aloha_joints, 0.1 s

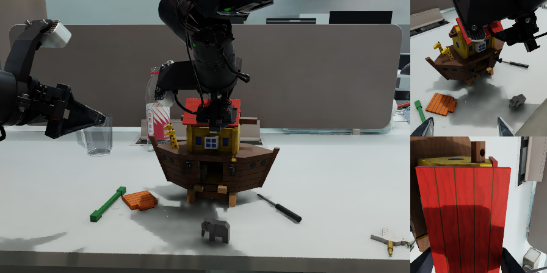R joints 47 111 99 -46 37 -46, 407 -26 183, 71 -10 -70, 70 -9 71, 53. L joints -15 38 25 -7 25 11, 254 161 205, 71 -63 -32, -67 -75 -1, 51. Camera -223 -18 306, 96 4 -26, 4 -100 0
[-0.265, 0.659, 0.438, -0.115, 0.430, 0.189, 0.58, 0.827, 1.942, 1.731, -0.799, 0.648, -0.807, 0.61]

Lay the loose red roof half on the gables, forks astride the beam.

[-0.265, 0.659, 0.438, -0.115, 0.430, 0.189, 0.57, 0.818, 1.947, 1.725, -0.784, 0.630, -0.814, 0.14]
